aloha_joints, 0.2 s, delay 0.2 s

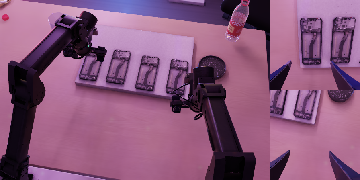R joints 11 80 65 -48 1 0, 328 -242 129, 39 8 -92, 18 -98 -1, 86. L joints -15 129 125 -69 -4 -14, 488 177 106, 27 -1 -96, -1 -100 0, 87. Camera -227 -137 1066, 53 9 -84, 17 -99 0
[-0.254, 2.249, 2.176, -1.198, -0.077, -0.246, 0.99, 0.187, 1.403, 1.135, -0.829, 0.016, -0.007, 0.98]

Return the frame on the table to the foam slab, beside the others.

[-0.264, 2.183, 2.151, -1.243, -0.083, -0.258, 1.00, 0.187, 1.403, 1.135, -0.829, 0.016, -0.007, 1.00]
